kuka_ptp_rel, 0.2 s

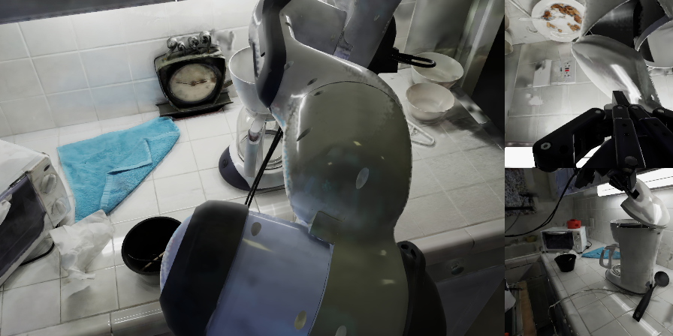R joints 21 -21 -54 -119 0 151 -22, 533 -388 406, 71 -20 -67, 26 96 0, 0. Camera -209 3 908, 65 -21 -73, -31 -95 0

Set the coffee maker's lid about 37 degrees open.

PTP_REL {A1 -0.49, A2 -0.11, A3 0.69, A4 -0.86, A5 -0.23, A6 0.61, A7 0.42}
